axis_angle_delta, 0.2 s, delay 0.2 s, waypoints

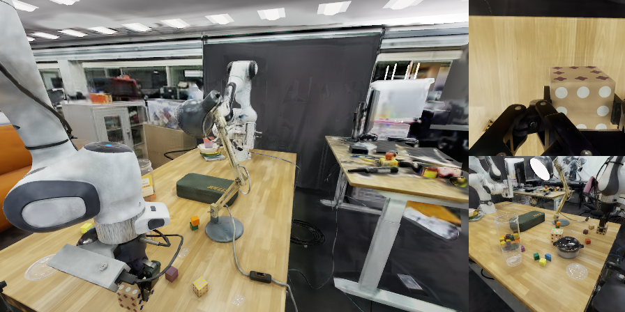R 364 -142 76, -2 0 -100, -21 98 0, 54. Camera 200 -494 515, 82 47 -32, 50 -86 2

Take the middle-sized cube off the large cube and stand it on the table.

position: -1.9 -0.8 -3.6; rotation: 0.04 -0.06 -1.00 6.2; gripper: 1.5
